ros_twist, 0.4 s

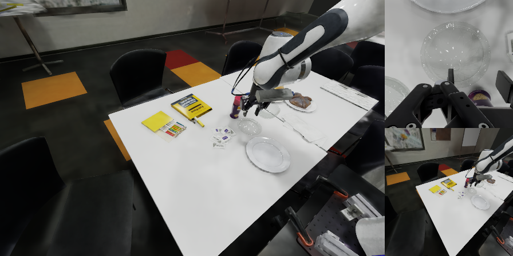R 567 -85 95, 0 -2 -100, 45 89 -2, 56. Camera 248 525 611, 54 -45 -72, -58 -81 7

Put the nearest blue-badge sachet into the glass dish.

twist: {linear: {x: 0.007, y: 0.147, z: -0.018}, angular: {x: -0.03, y: 0.04, z: -1.31}}
gripper: {position: 0.056}
